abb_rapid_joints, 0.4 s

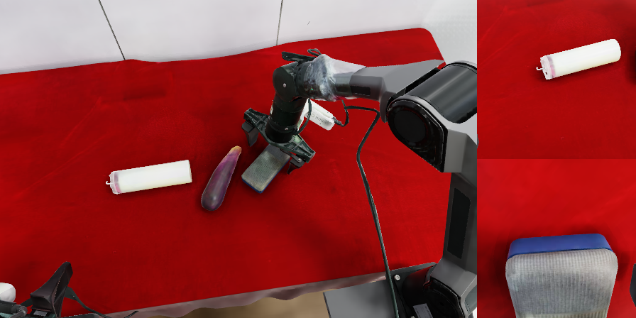R joints 25 123 -76 10 50 69, 320 -108 23, -12 12 -98, -75 -67 1, 100. L joints -12 1 -28 -4 67 2, 100 276 251, 77 -25 -58, -27 -96 5, 100. Camera -4 15 715, 42 -6 -90, -15 -99 0
T_ROB_R: MoveAbsJ [24.9,122.7,-75.8,9.5,49.9,69.1], vmax, fine, tool0;
T_ROB_R: g_MoveTo 99.8;
T_ROB_L: MoveAbsJ [-12.1,1.1,-27.5,-3.8,66.7,2.3], vmax, fine, tool0;
T_ROB_L: g_MoveTo 99.8;

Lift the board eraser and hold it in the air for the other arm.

T_ROB_R: MoveAbsJ [24.6,122.7,-74.4,9.6,49.1,68.0], vmax, fine, tool0;
T_ROB_R: g_MoveTo 30.1;
